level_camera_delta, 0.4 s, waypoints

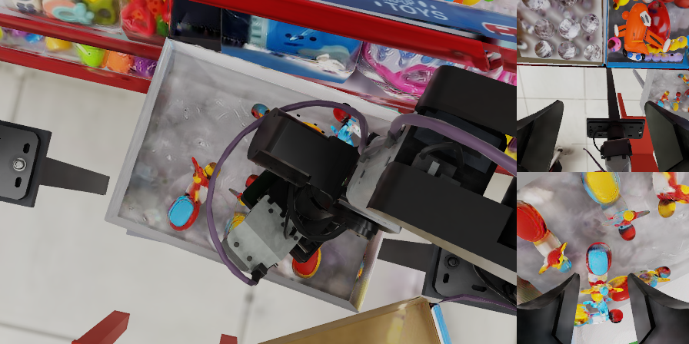R 78 847 33, -35 92 -16, -67 -13 73, 52. L -286 410 351, 9 89 44, 98 -1 -19, 87. Camera 948, 4 100 7, 100 -4 0

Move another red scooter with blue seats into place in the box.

R511500503503515490501 L500500500
